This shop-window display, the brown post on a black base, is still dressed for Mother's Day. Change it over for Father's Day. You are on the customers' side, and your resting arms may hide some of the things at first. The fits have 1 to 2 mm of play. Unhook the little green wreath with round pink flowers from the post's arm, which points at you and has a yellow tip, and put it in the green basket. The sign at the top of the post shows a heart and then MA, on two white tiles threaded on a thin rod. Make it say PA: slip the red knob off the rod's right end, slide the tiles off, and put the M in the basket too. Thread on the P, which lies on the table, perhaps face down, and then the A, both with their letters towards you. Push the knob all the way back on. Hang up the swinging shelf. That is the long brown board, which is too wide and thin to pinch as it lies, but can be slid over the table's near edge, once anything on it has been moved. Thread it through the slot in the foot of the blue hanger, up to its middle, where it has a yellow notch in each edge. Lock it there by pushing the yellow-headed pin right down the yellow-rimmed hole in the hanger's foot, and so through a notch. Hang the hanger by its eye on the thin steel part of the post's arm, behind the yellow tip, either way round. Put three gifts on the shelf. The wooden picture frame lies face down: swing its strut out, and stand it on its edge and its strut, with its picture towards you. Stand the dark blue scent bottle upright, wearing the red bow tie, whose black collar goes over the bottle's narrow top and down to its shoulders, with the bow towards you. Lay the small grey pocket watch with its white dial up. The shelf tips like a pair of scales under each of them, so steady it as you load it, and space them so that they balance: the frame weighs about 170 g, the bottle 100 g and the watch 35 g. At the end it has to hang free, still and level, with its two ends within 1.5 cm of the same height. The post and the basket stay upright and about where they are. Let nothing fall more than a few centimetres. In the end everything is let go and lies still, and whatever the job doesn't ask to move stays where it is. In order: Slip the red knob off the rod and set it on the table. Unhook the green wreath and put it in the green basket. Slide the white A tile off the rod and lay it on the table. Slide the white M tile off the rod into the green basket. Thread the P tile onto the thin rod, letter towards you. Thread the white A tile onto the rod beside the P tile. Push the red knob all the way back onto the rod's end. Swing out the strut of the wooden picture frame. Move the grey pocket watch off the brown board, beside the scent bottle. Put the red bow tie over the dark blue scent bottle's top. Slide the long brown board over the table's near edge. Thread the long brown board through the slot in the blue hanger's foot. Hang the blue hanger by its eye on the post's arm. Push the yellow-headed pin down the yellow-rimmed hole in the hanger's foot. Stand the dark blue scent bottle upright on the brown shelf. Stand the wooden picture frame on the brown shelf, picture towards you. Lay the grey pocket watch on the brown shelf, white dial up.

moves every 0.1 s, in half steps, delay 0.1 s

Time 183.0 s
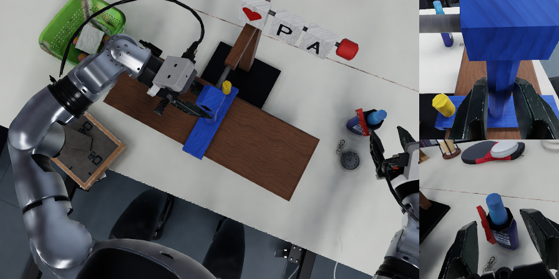C578 R580676292487535593599500513045e558651215 L504666298582536456453500412020e435651284

L513504527
L511504523
L510504520
L510504520
